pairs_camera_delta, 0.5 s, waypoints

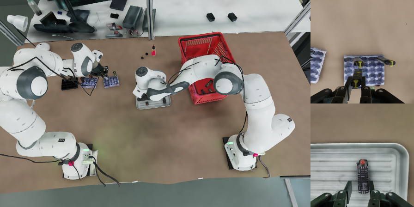R -62 -38 1271, 3 41 91, -99 15 -4, 36. L -380 -207 1263, 15 29 94, 96 -29 -7, 20. Camera 1166, -1 -41 -91

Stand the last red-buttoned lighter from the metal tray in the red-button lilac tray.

R: position x=-4 y=+2 z=+4 rotation rx=+0.2 ry=-0.8 rz=+0.6 grip=+1 | L: position x=-1 y=-2 z=+13 rotation rx=+1.4 ry=-0.1 rz=-0.4 grip=-20
